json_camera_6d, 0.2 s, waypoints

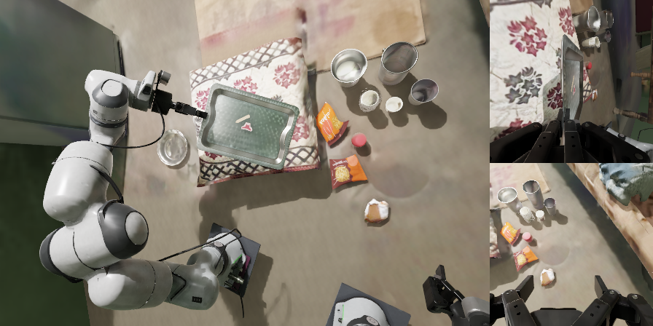R 430 223 504, 47 -43 77, 88 30 -37, 88. L -145 -167 906, 91 23 35, 31 19 -93, 5. Camera 961, -36 0 -93
{"right": {"position": [0.430, 0.223, 0.504], "rotation": [0.072, -0.854, -0.515, 0.880, 0.297, -0.369], "gripper": 0.088}, "left": {"position": [-0.145, -0.167, 0.906], "rotation": [0.276, -0.955, -0.105, 0.307, 0.192, -0.932], "gripper": 0.005}}

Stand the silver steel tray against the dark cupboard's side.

{"right": {"position": [0.430, 0.223, 0.504], "rotation": [0.072, -0.854, -0.515, 0.880, 0.297, -0.369], "gripper": 0.088}, "left": {"position": [-0.152, -0.163, 0.829], "rotation": [0.270, -0.958, -0.096, 0.391, 0.200, -0.898], "gripper": 0.000}}
